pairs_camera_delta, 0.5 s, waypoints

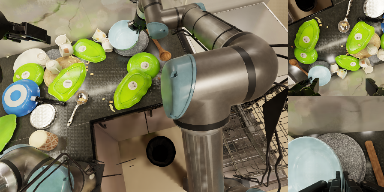R -33 -353 881, -21 10 97, 96 -20 22, 8. L -311 -160 463, 12 -7 99, -99 -9 11, 88. Camera 771, -6 -41 -91

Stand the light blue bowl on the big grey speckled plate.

R: position x=+32 y=-4 z=+39 rotation rx=-13.2 ry=-0.9 rz=+17.0 grip=-8
